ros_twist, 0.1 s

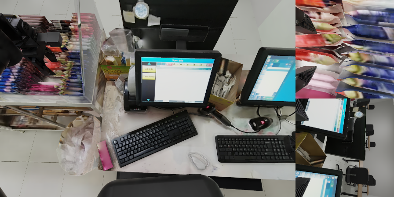R 268 -453 391, 90 35 -28, 36 -93 -1, 103. L 548 470 234, 0 0 -100, -99 -11 0, 67. Camera 163 11 895, 35 1 -94, 3 -100 0

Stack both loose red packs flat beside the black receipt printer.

right_twist: {linear: {x: 0.000, y: 0.000, z: 0.000}, angular: {x: 0.00, y: 0.00, z: 0.00}}
right_gripper: {position: 0.103}
left_twist: {linear: {x: 0.000, y: 0.003, z: 0.001}, angular: {x: 0.00, y: 0.00, z: 0.00}}
left_gripper: {position: 0.061}
